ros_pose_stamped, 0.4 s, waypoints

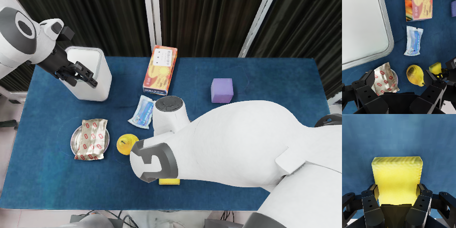R 238 29 19, -34 -3 -94, 9 -100 0, 60. L 441 311 213, -9 -40 -91, -20 -89 41, 85. Camera 112 12 865, 36 3 -93, 9 -100 0
right_pose: {position: {x: 0.2379, y: 0.0295, z: 0.0188}, orientation: {x: 0.984, y: 0.044, z: -0.175, w: 0.007}}
right_gripper: {position: 0.0597}
left_pose: {position: {x: 0.4413, y: 0.3108, z: 0.2125}, orientation: {x: 0.972, y: -0.108, z: -0.022, w: 0.207}}
left_gripper: {position: 0.0845}

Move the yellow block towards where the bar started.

right_pose: {position: {x: 0.2381, y: 0.0290, z: 0.0298}, orientation: {x: 0.984, y: 0.044, z: -0.175, w: 0.006}}
right_gripper: {position: 0.0845}
left_pose: {position: {x: 0.4414, y: 0.3108, z: 0.2127}, orientation: {x: 0.972, y: -0.108, z: -0.021, w: 0.207}}
left_gripper: {position: 0.0850}
